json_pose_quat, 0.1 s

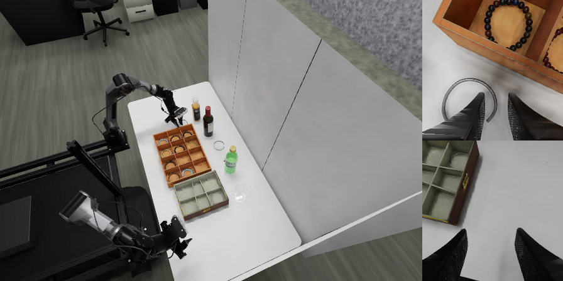R 213 -376 206, 58 16 -79, 26 -97 -1, 50. L 365 291 32, 14 -32 -94, -90 -43 2, 24. Camera 246 -579 1133, 20 52 -83, 93 -36 0
{"right": {"position": [0.213, -0.376, 0.206], "rotation": [0.045, -0.939, -0.124, -0.317], "gripper": 0.050}, "left": {"position": [0.365, 0.291, 0.032], "rotation": [0.101, 0.834, -0.523, 0.145], "gripper": 0.024}}

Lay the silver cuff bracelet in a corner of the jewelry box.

{"left": {"position": [0.366, 0.295, 0.017], "rotation": [0.106, 0.818, -0.547, 0.142]}}
